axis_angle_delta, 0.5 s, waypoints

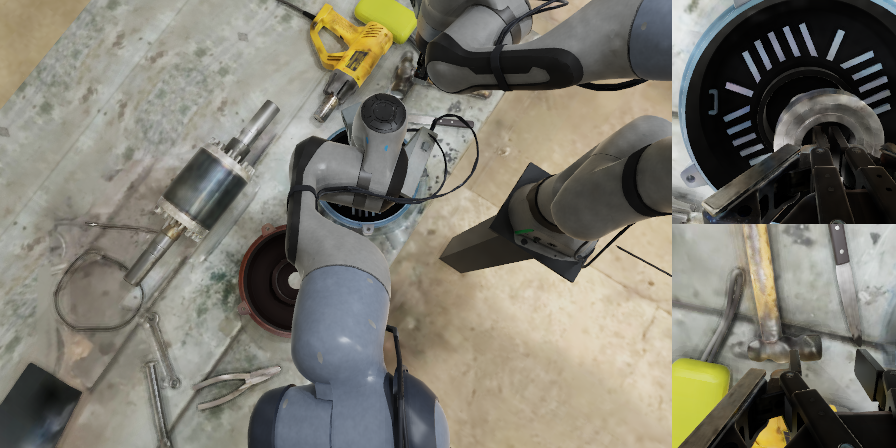R 399 -403 151, 0 0 -100, -23 97 0, 47. L 375 -156 98, 0 1 -100, -21 98 1, 9. Camera 279 108 1130, 9 -13 -99, -82 -57 0

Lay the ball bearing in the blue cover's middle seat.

right position: 0.0 0.0 -0.1; rotation: 0.86 -0.01 0.51 0.2; gripper: 4.6
left position: 0.5 -0.7 -1.7; rotation: -0.26 -0.04 0.97 1.2; gripper: 4.9
